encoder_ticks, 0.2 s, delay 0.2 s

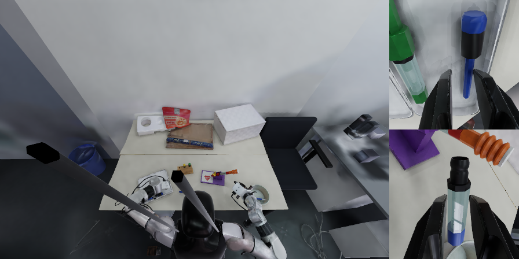R joints 21 -64 -31 -45 24 42 24, 256 -252 136, 80 13 -58, 53 -61 59, 17. L joints -79 77 -87 -10 -23 63 -52, 231 273 26, -9 19 -98, -91 -42 0, 16. Camera -77 16 1019, 66 0 -75, 1 -100 0
2285,1315,1691,1538,2319,2521,2317,17,1148,2925,1057,1930,1781,2763,1458,16

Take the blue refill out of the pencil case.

2165,1715,2115,1768,2241,2057,2226,0,1169,2914,1059,1944,1775,2750,1476,16
